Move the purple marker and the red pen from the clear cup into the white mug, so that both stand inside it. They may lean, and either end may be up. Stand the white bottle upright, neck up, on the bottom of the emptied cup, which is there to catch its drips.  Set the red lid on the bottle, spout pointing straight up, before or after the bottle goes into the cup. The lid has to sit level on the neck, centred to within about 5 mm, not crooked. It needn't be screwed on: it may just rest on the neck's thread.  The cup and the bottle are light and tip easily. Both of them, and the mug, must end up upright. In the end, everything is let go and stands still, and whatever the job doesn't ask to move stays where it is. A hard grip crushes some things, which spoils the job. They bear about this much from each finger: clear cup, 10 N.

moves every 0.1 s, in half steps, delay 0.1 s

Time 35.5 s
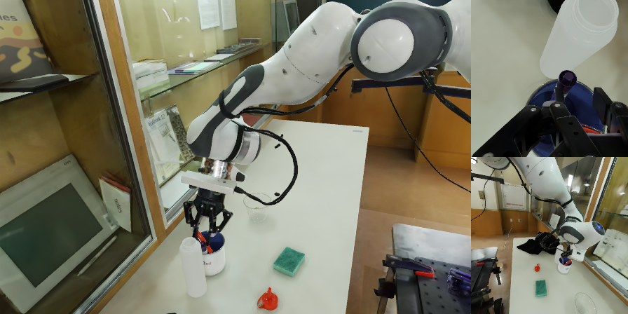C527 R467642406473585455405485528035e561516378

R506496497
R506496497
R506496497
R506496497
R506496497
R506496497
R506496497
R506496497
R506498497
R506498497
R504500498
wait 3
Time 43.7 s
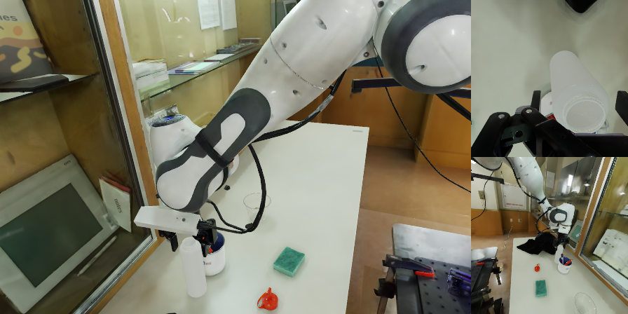C527 R463637391500600500404500529078e555509349

R501498499500500500460
R501498499500500500460
R501498499500500500460
R501496499500500500460
R501496499500500500460
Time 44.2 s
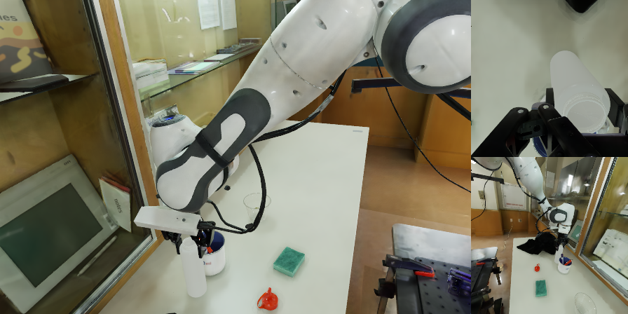C527 R463638391500600500404500529054e555508349

R513478493500500500460
R524462487500500500460
R545426473
R564396464
R583374465
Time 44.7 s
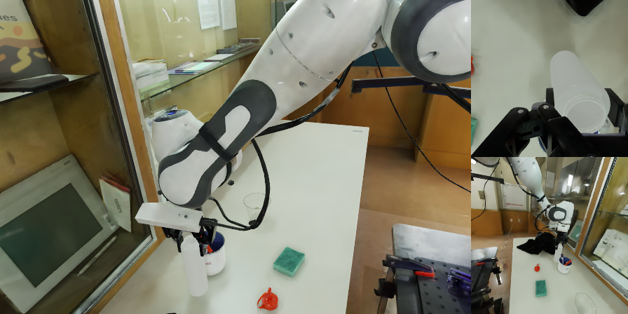C527 R465633389499600499404500529054e558504348

R597364468
R600384499
R598408527503502494490
R590432553503502494490
R581456571504502493490
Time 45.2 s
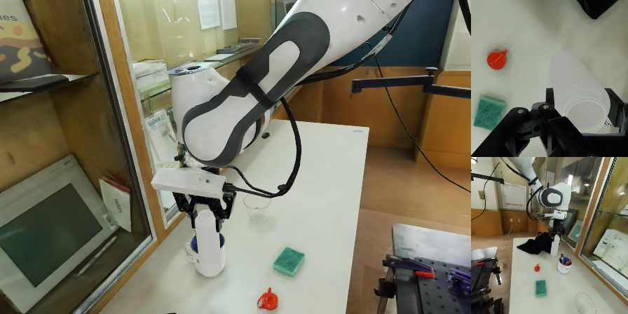C527 R477613388497600499404498528053e573489346

R570468583503500494490
R562476589501498493490
R546482568501498493490
R540484568503498494490
R539486573503498494490
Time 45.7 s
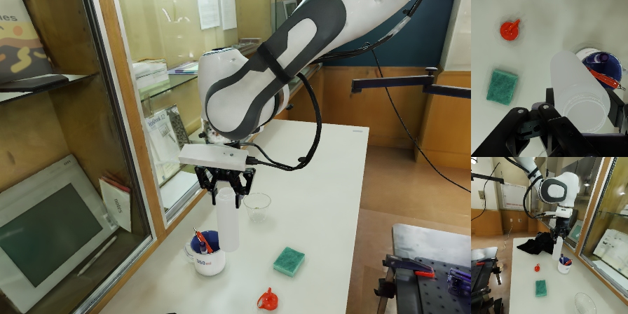C527 R488608401497600499405498530053e579485349

R542486584503496494490
R534486568503498494490
R533488576501498493490
R530488578500498494490
R531488590500498494490
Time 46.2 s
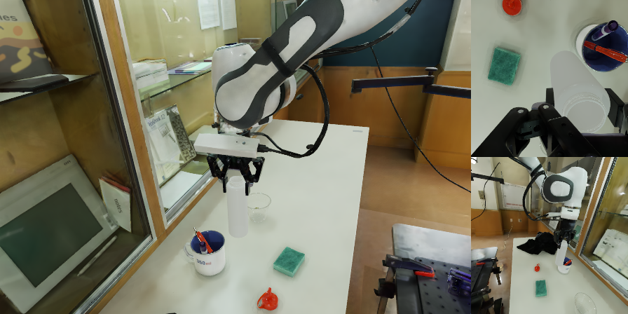C527 R494608413498600499404498529053e581485353

R520490574
R518494580
R515500583
R514506596
R509508580
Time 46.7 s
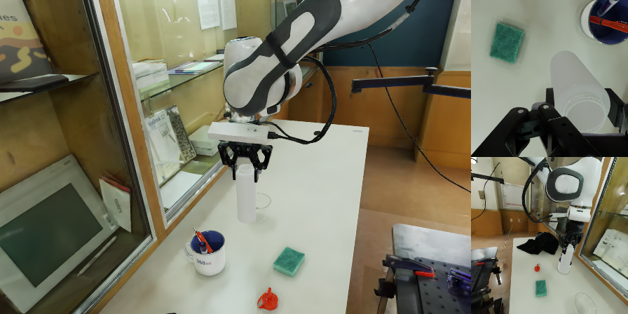C527 R500606426498600500404498529053e581485356

R508510585
R509512589
R511512599
R508512582
R508514585
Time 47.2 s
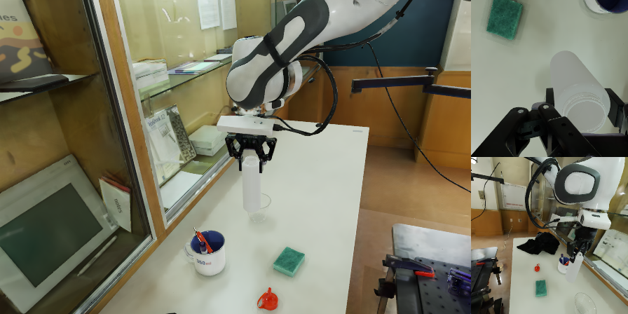C527 R504608440498600500404498529053e579488361

R508516585
R506516586
R506516583
R503520572
R500520561
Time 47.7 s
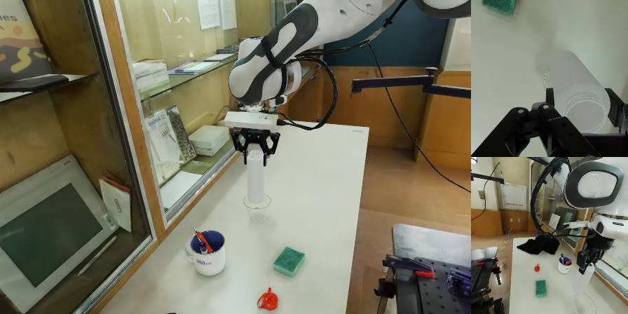C527 R508609452498600500404498529053e576492367

R496520551
R494518544
R494516538
R494514536
R494514533
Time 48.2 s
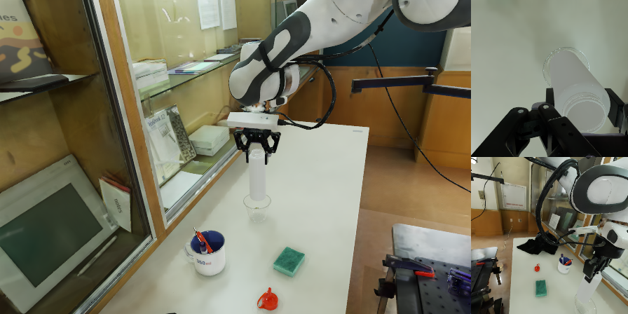C527 R510612459498600500404498529053e574496370

R494514533
R494512530
R494510524
R492508520
R491506516
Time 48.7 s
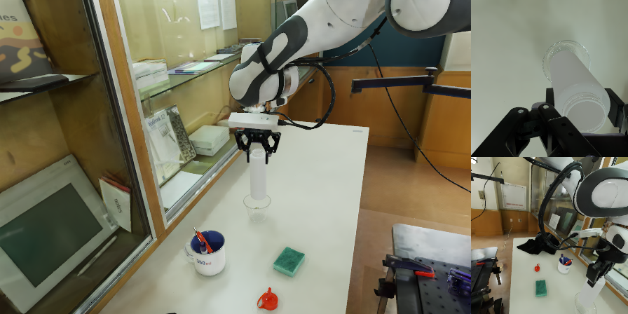C527 R510613462499600501404499529053e573497372

R490506513
R490506513
R492506514
R491504516
R492502514
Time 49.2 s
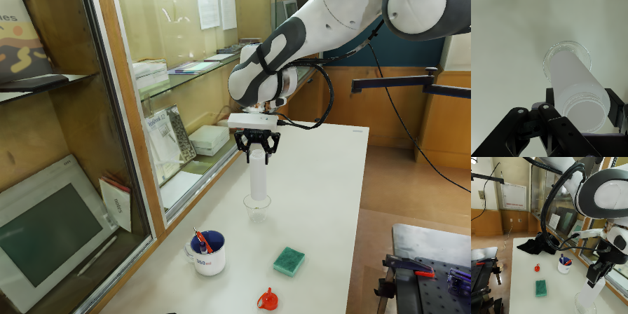C527 R510614462500600499404500529053e572498373

R492498509
R494496503
R497496500
R500496497
R503498497
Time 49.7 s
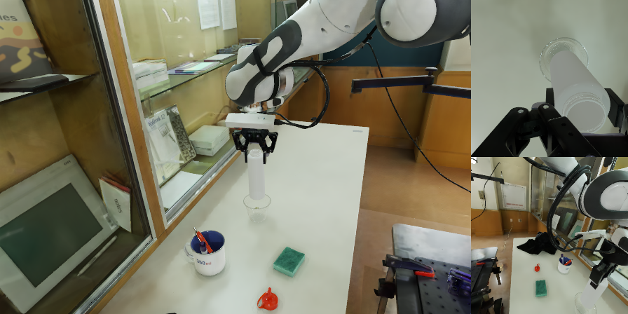C527 R509614464500600499404500528053e571500374

R503498497
R503498497
R503498497
R503498497
R503498497
R503498497
R503498497
R503498497
R503498497
R503498497
R503498497
R503498497
R503524497
R501550499
R500572500
R494584506
R492586512
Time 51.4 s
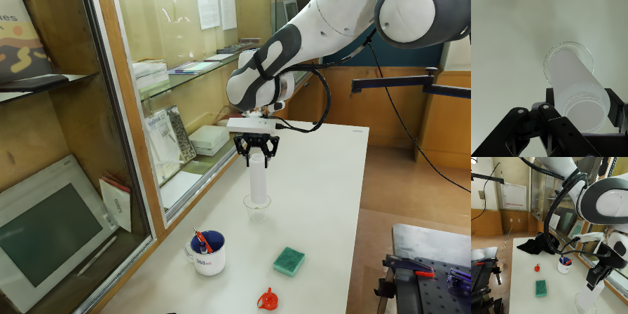C527 R510619462501600498404502529053e571501374

R491578516504498504490
R489564517504498504490
R491552516504498504490
R491542516
R489536514
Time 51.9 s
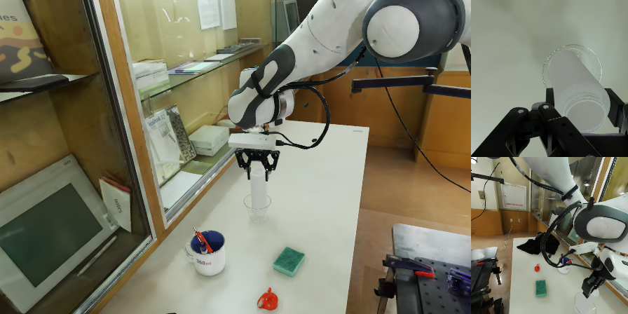C527 R510630462501600498404501530053e568506376

R489534514
R489534514
R489536514
R489534514
R489528514
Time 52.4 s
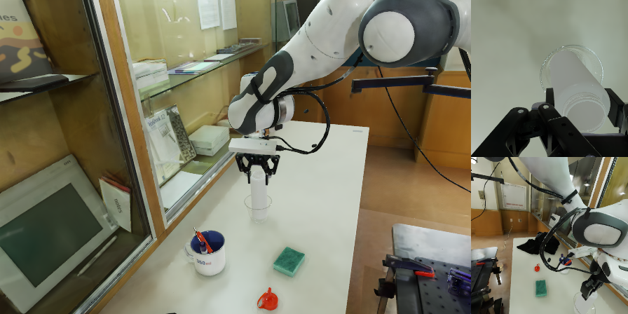C527 R510633462501600498404501530053e567507377

R489522514
R489518514
R489516514
R490514513
R492510512
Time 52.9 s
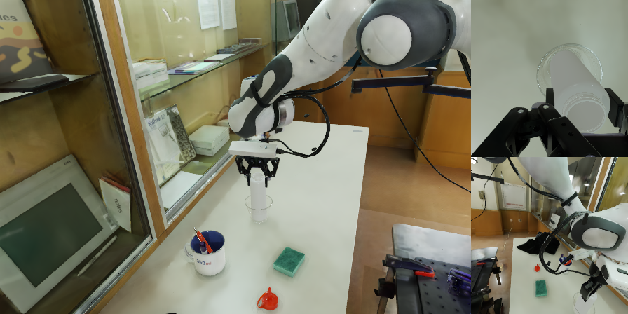C527 R510635462500600499404500529053e566509378

R492506509
R494502506
R496498504
hold
hold
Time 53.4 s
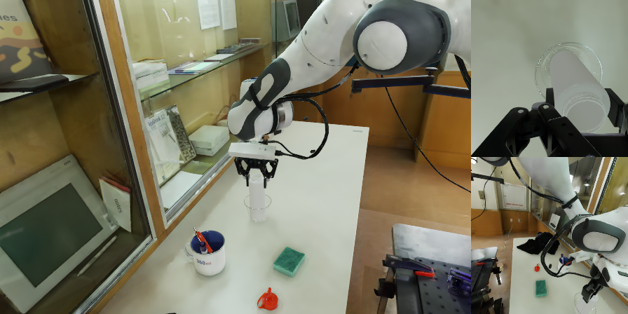C527 R509637464499600500404499529053e566510379

hold
R503500497
R503500497
R501500496
R501500496
R503500497
R503500497
R503500497
R503500497
R503500497
R503500497
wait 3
R501498499500500500522
R501498499500500500522
R501498499500500500522
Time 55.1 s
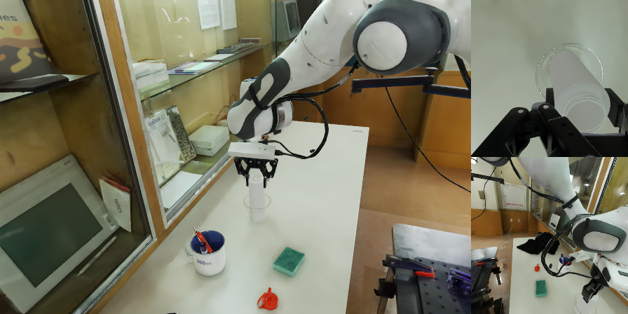C527 R509637464499600500404499529057e566510379

R501498499500500500515
R501498499500500500506
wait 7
R501468499
R501438499500504500500
R502434469500508500500
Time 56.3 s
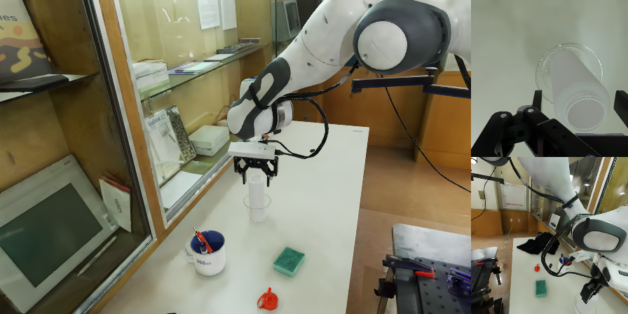C527 R509636464499600500404499529075e566509378

R504440440501510499500
R505456419501512496500
R509480401501512496495
R512498398503514494495
R514508401504514496500
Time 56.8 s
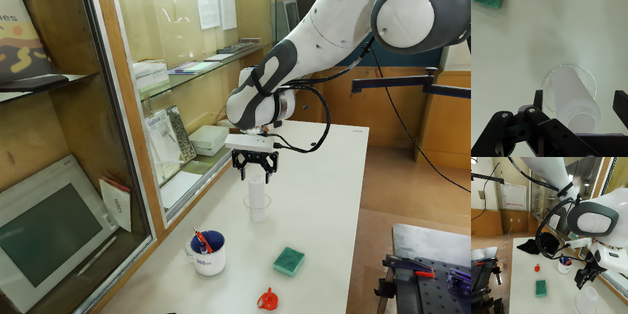C527 R507628453498600497406499533072e569502372

R515506429507512496500
R514506430508510497500
R512506429508512497500
R513508419507512498500
R511504436507510498500
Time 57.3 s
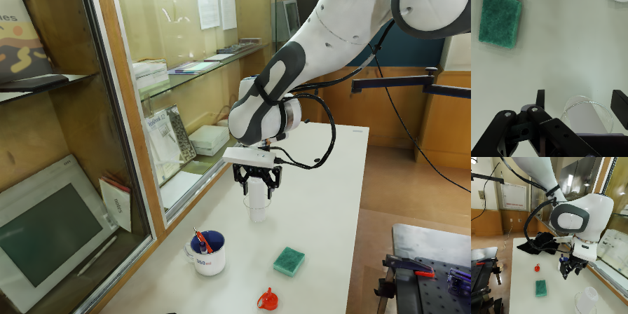C527 R508631437499600496408501539070e570497365

R508506433508510500495
R508508430508512500495
R508512419508512500500
R505508436508510500500
R504508432507510501500
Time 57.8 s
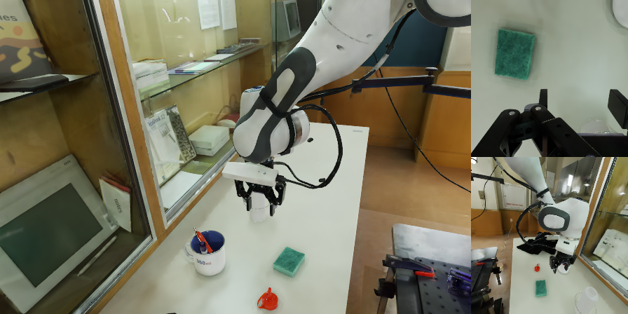C527 R509635423500600497410501544065e571494359

R504510429507512501500
R504512421506512500500
R501508438506510500500
R498510432506510503500
R498512429506512503500
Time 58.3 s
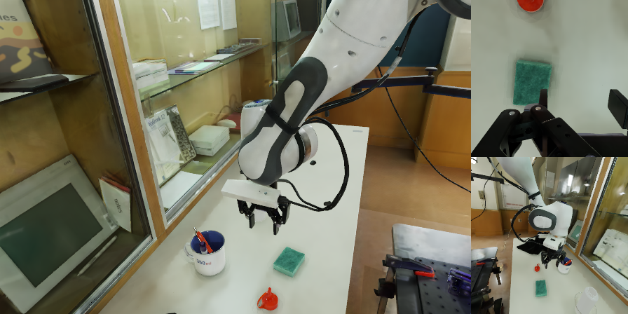C527 R510638409501600498412502548065e571492353

R498518418506514503500
R497512434504512504500
R494514431504512504500
R494516431504512504500
R494518428504514504500
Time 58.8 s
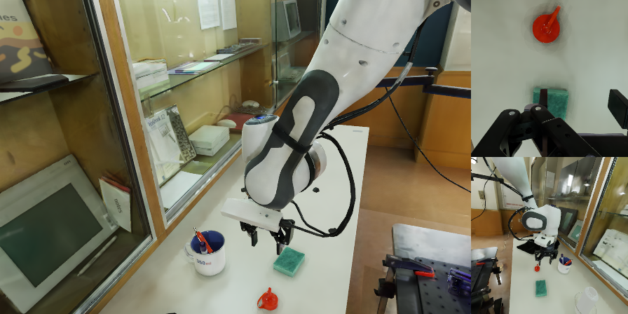C527 R511643396502600498414503552065e571491349

R493516432503512506500
R493516444503512506500
R492516459504510504500
R492514470504510504500
R491514478504508504500
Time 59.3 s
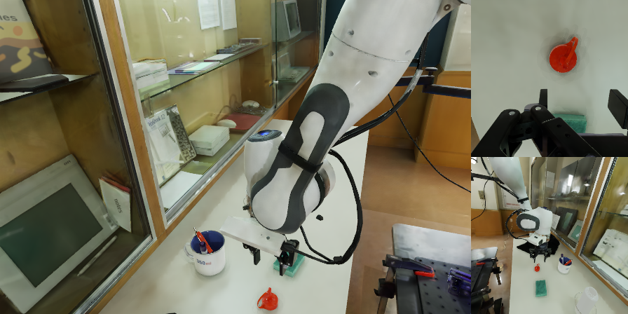C527 R511646384502600498417503556065e570491345

R490514482504508504500
R490516485504508504500
R490516488506508503500
R490518488506506503500
R488518486506506503500
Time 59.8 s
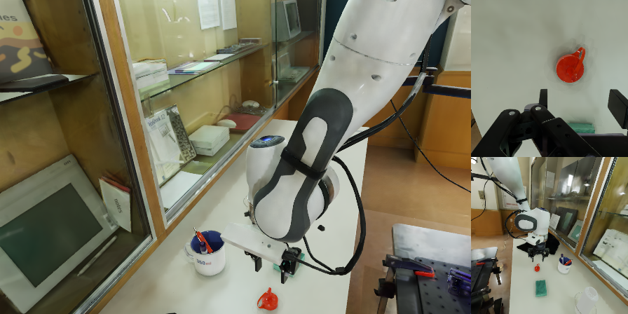C527 R511648380501600497418503557065e570492344

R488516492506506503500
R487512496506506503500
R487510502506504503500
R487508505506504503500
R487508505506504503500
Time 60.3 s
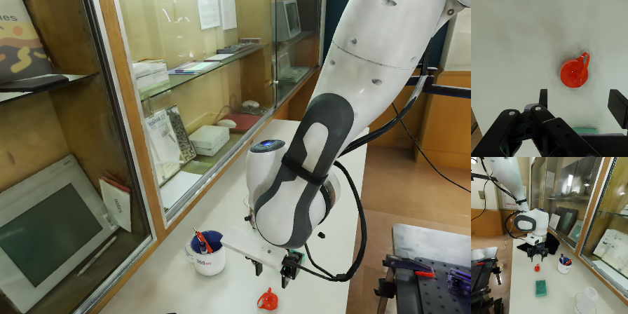C527 R512649378502600497419503558065e569492343

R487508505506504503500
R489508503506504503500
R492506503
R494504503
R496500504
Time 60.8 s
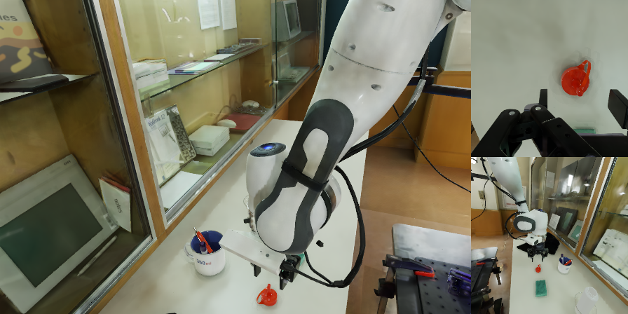C527 R510650378500600500420500559065e568493342

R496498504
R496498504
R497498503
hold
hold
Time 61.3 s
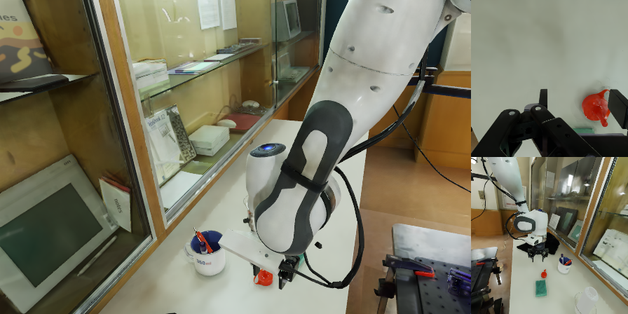C527 R510650379500600501420500560065e568493342

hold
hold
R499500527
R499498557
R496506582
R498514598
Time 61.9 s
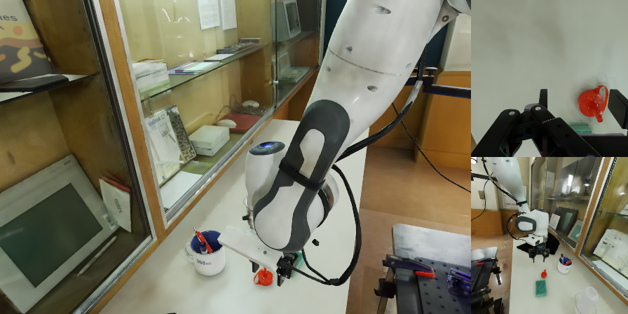C527 R509649382499600502421499561065e567494343

R500520593
R500544566496496499500
R499560535496496499500
R496568510496494499500
R493566502497494500500
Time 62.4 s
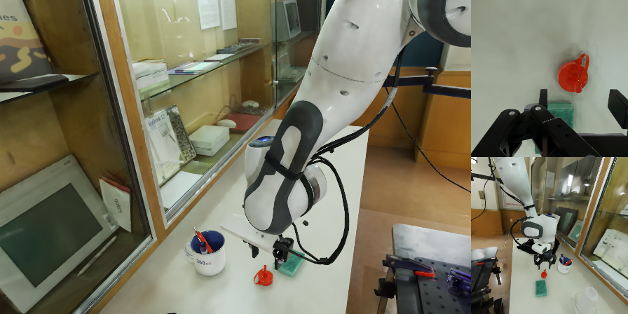C527 R510654396500600501421500561065e563498350

R492550503
R492542506
R493532507
R493526507
R493524504
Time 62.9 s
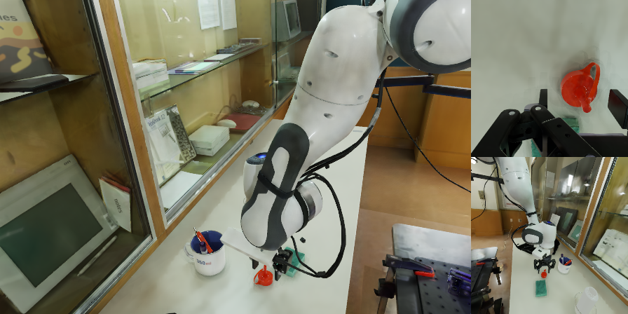C527 R510663396502600501420501561065e558505352

R493522504
R494522503
R494522503
R496518504
R496512504
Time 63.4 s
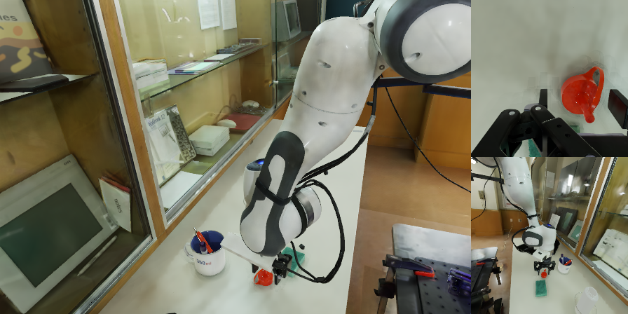C527 R510667396502600501420501561065e556507353

R496506504
R494502503
R494500503
R497500503
hold
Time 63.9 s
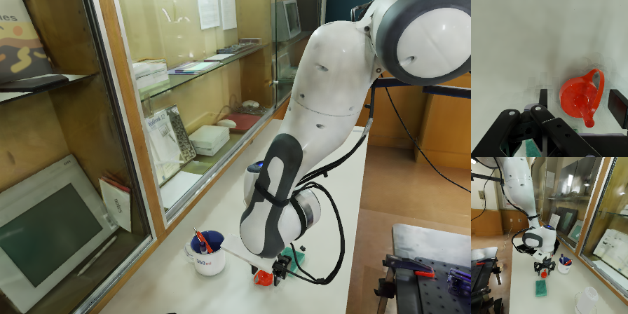C527 R509668396501600501420500560065e556508354

hold
hold
hold
hold
hold
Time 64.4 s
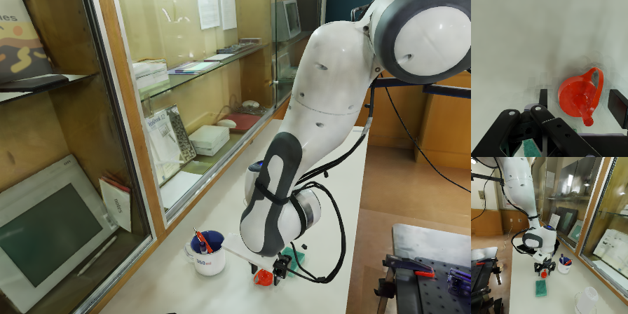C527 R509668397500600500419500559065e556509355

hold
hold
R500498500500500500460
R500498500500500500460
R500498500500500500460
R500498500500500500460
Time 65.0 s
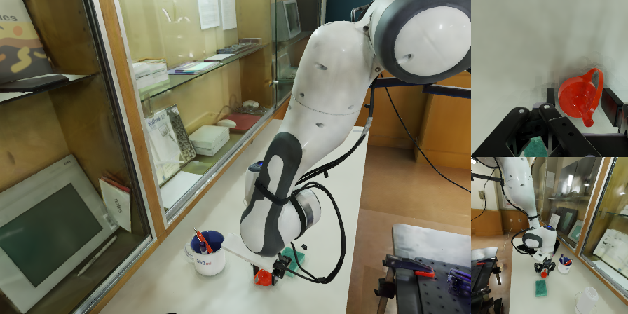C527 R509668397500600500419500559048e556509355

R500498500500500500460
R500498500500500500460
R500472500500500500460
R500448500500500500460
R501404501
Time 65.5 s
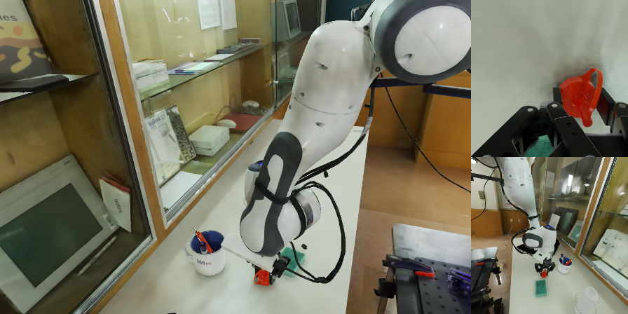C527 R509667397499600500419499559040e557507355

R508370497
R516356521
R522358543497502494490
R529376574497504494490
R532394597497504494490
